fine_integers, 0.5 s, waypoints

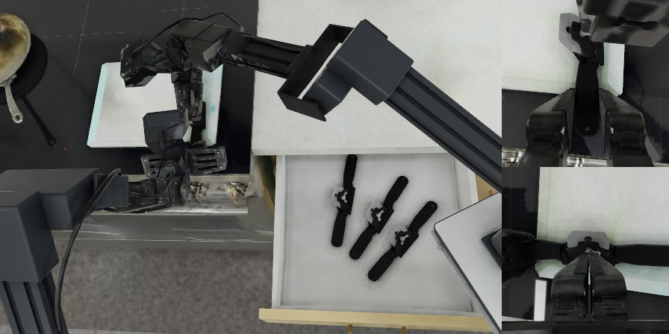R 509 37 44, 5 27 -96, 94 -34 -5, 0. L 444 65 27, 68 -28 -68, -38 -93 0, 23. Camera 2 3 850, 39 -2 -92, -42 -90 -16
50927,3650,4381,-24090,-16709,-2841,0,44379,6456,2696,26991,-5288,11698,2349

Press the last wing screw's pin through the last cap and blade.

50712,3060,5739,-24091,-16710,-2756,0,44395,6443,2717,26991,-5288,11698,1168
